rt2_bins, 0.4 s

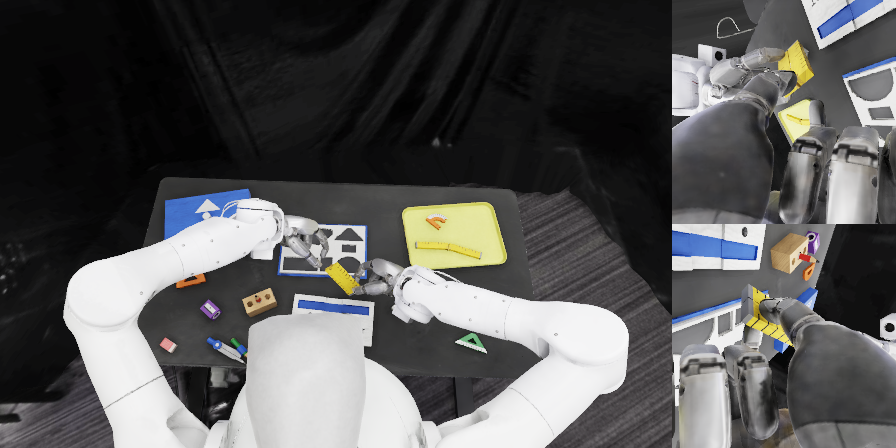R 379 -79 144, -20 73 -66, -83 24 51, 10, tips -40 -87 194, -39 -102 193, -22 -77 99, -3 -78 93, 16 -85 82. L 432 8 200, -54 -40 -74, 84 -21 -50, 25, tips -48 75 197, -48 107 195, -28 75 100, -8 77 94, 9 86 86. Camera 78 -28 1154, 43 -1 -90, -1 -100 0

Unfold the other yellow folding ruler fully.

0 127 129 131 149 121 114 255 128 128 128 128 128 128 128 128 128 128 128 128 128 128 128 124 144 124 104 135 139 182 128 128 128 128 128 128 128 128 128 128 128 128 128 128 128
